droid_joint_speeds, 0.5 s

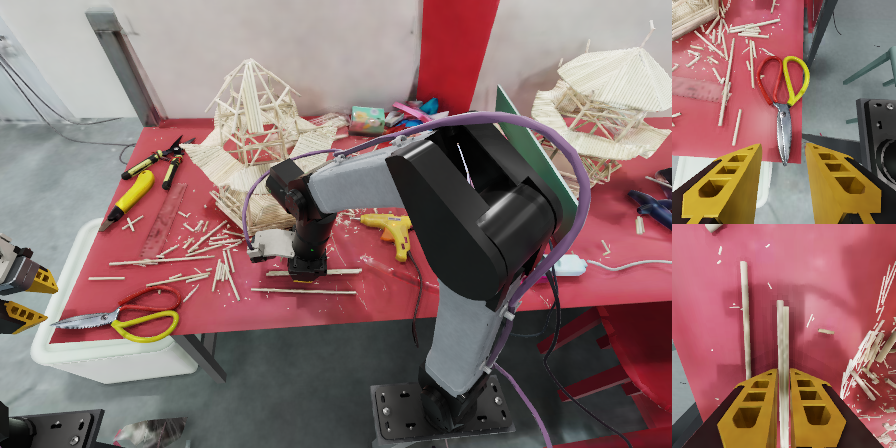R joints 36 103 59 -39 -9 -52, 251 -100 16, 1 19 -98, 100 -4 0, 7. L joints 26 81 46 -72 34 118, 180 295 88, 3 -61 -79, -100 -7 1, 40. Camera -83 -118 589, 61 -8 -79, -9 -100 4

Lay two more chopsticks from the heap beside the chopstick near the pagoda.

[0.00, 0.00, 0.00, 0.00, 0.00, 0.00, 1.00, 0.00, 0.00, 0.00, 0.00, 0.00, 0.00, 0.57]
